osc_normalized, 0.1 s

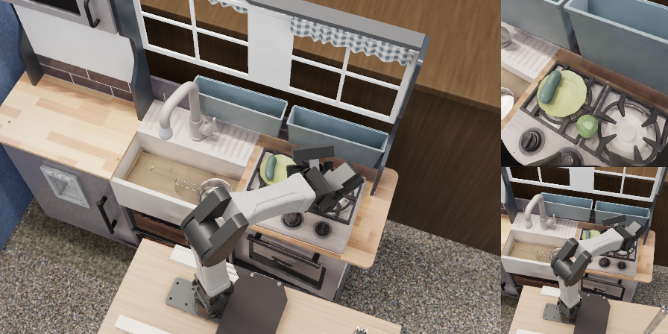R 305 -132 94, 60 36 -71, 49 -87 -2, 57. Camera -400 -255 1456, 46 18 -87, 35 -94 0

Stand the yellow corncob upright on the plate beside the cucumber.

[0.000, 0.000, 0.000, 0.000, 0.000, 0.000, -0.52]
